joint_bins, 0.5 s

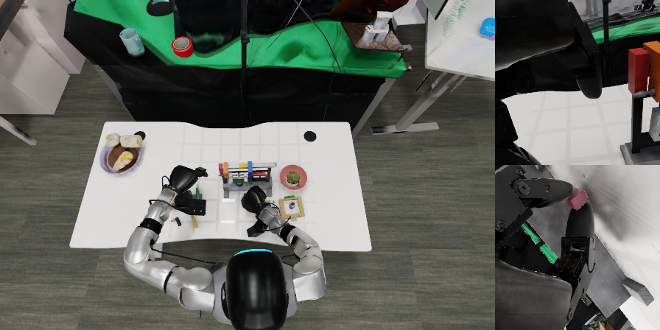R joints -28 -18 58 32 -91 13 -11, 339 -43 14, 51 -29 -81, 47 88 -2, 9, tips -8 79 125, 2 98 123, -44 50 62. L joints -50 71 -63 10 2 -11 9, 349 164 187, 9 -26 -96, -70 68 -24, 73, tips -18 -43 127, -21 -129 126, -52 -47 58. Camera 1 3 1077, 42 -2 -91, -8 -100 -2

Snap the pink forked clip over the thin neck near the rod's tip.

139 99 127 76 128 126 150 0 128 128 128 128 128 128 128 128 128 128 128 128 128 128 128 128 201 128 128 128 128 128 128 128 128 128
